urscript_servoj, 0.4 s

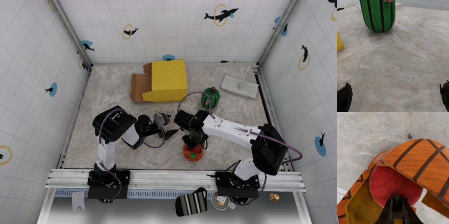R joints 55 87 60 -63 0 21, 148 -102 91, -1 1 -100, 54 -84 -1, 9. L joints -37 117 25 75 28 6, 279 2 52, 41 -88 -26, -90 -43 2, 92. Camera -165 -14 946, 50 4 -87, 2 -100 -3
servoj([0.9667, 1.5150, 1.0467, -1.1030, -0.0077, 0.3658]) # right
rq_move(229) # right
servoj([-0.6517, 2.0403, 0.4328, 1.3098, 0.4856, 0.1122]) # left
rq_move(1) # left

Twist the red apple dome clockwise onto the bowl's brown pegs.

servoj([0.9660, 1.5182, 1.0522, -1.1169, -0.0094, 0.3648]) # right
rq_move(187) # right
rq_move(0) # left
